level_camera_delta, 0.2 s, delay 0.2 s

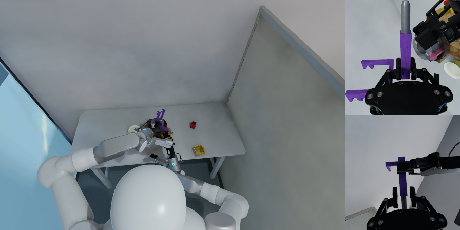R -27 857 549, -26 -70 66, -33 -58 -74, 22. L -64 827 587, 34 58 74, -39 80 -45, 14. Camera 1142, 1 78 63, 100 -1 0

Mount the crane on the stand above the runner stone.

R573555493475470494499 L485503518523511525486
